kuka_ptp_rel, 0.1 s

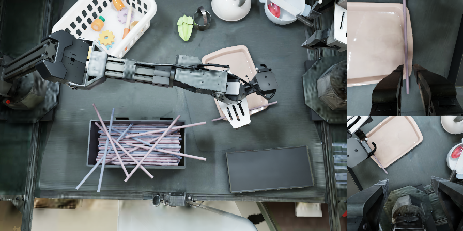R joints -20 -44 29 2 84 -3, 54 -279 278, 10 34 -94, 96 -27 0, 62. L joints -6 48 -42 1 63 -26, -68 -159 65, -2 -35 -93, -95 -29 14, 13. Camera -250 -8 838, 21 3 -98, 1 -100 -3

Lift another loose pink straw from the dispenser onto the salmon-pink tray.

L: PTP_REL {A1 -0.01, A2 0.00, A3 -0.04, A4 0.01, A5 0.06, A6 -0.01}
L: GRIP(11.7)
